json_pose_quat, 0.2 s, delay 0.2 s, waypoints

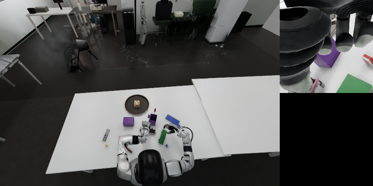R 292 -186 94, -16 72 -68, -96 -27 -6, 34, tips -8 -77 132, -9 -124 132, 4 -79 86, 19 -84 84, 33 -87 74. L 329 -32 84, 3 0 -100, 97 -24 3, 53, tips -16 65 137, -17 132 134, -1 79 85, 14 83 83, 28 83 77. Camera -73 42 1062, 64 -2 -77, -6 -100 -2
{"right": {"position": [0.292, -0.186, 0.094], "rotation": [0.265, -0.736, 0.545, 0.302], "gripper": 0.034, "thumb": [-0.008, -0.077, 0.132], "index": [-0.009, -0.124, 0.132], "middle": [0.004, -0.079, 0.086], "ring": [0.019, -0.084, 0.084], "little": [0.033, -0.087, 0.074]}, "left": {"position": [0.329, -0.032, 0.084], "rotation": [0.012, 0.786, 0.618, 0.011], "gripper": 0.053, "thumb": [-0.016, 0.065, 0.137], "index": [-0.017, 0.132, 0.134], "middle": [-0.001, 0.079, 0.085], "ring": [0.014, 0.083, 0.083], "little": [0.028, 0.083, 0.077]}}

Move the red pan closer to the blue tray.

{"right": {"position": [0.318, -0.198, 0.084], "rotation": [0.169, -0.823, 0.507, 0.192], "gripper": 0.031}, "left": {"position": [0.330, -0.032, 0.084], "rotation": [0.012, 0.784, 0.620, 0.009], "gripper": 0.057}}
